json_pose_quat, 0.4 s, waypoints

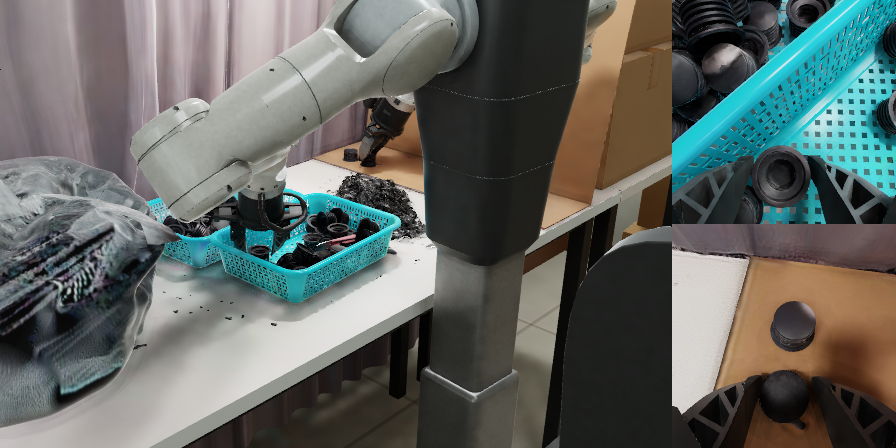R 540 -380 26, 50 9 -86, 17 -99 0, 40. L 331 135 29, 32 -27 -91, -65 -76 0, 41. Camera -642 973 626, 63 -67 -39, -72 -69 1
{"right": {"position": [0.540, -0.380, 0.026], "rotation": [0.023, -0.962, -0.081, -0.261], "gripper": 0.040}, "left": {"position": [0.331, 0.135, 0.029], "rotation": [0.072, 0.917, -0.336, 0.203], "gripper": 0.041}}

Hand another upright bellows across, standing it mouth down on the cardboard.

{"right": {"position": [0.529, -0.383, 0.041], "rotation": [0.021, -0.962, -0.082, -0.259], "gripper": 0.049}, "left": {"position": [0.327, 0.138, 0.049], "rotation": [0.074, 0.917, -0.334, 0.204], "gripper": 0.000}}
